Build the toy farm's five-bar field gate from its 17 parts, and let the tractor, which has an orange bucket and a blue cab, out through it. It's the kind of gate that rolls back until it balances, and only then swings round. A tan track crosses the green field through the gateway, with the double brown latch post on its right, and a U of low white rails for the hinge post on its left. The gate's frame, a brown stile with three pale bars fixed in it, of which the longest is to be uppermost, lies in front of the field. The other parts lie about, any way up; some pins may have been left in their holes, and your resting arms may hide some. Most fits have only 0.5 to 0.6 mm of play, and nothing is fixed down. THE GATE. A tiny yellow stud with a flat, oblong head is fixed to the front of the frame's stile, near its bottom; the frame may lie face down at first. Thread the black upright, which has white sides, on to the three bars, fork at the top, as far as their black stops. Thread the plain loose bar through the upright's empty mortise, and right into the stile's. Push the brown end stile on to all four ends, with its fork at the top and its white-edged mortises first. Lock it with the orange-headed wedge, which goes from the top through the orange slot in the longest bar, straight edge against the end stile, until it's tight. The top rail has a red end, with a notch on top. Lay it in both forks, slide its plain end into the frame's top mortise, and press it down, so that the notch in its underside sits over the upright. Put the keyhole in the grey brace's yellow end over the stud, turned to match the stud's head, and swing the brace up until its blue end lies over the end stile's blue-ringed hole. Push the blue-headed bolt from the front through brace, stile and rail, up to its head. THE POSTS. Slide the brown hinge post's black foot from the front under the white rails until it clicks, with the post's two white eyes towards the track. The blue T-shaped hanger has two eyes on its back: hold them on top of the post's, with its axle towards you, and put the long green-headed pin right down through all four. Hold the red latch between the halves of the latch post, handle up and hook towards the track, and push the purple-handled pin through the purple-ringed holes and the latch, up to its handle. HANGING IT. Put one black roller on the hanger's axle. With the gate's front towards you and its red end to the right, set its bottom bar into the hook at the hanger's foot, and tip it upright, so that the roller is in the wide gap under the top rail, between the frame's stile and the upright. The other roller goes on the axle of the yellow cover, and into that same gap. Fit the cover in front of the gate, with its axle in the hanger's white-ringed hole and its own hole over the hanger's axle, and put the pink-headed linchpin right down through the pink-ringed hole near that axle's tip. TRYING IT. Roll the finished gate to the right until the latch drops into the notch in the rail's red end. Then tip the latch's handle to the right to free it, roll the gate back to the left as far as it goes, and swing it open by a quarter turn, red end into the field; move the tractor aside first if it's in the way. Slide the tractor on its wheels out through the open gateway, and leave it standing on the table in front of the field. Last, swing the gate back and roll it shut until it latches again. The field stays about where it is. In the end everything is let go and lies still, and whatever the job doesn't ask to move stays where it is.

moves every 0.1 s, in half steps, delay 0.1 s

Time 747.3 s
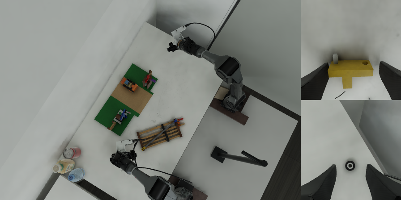C581 R534853389476586545587498550044 L463862223502600499598499519076

L494446506516470507500
L502452503517462502500
L508460502519456496500
L510468501519454493500
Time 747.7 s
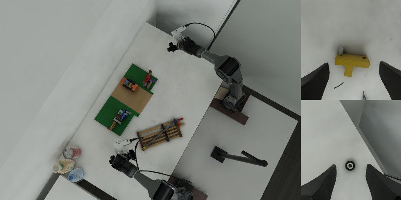C581 R534853389476586545587498550044 L462855224498600505594500534076

L508474502520452491461
L508478502520452491461
L506482503519450489475
L508482505518450487494
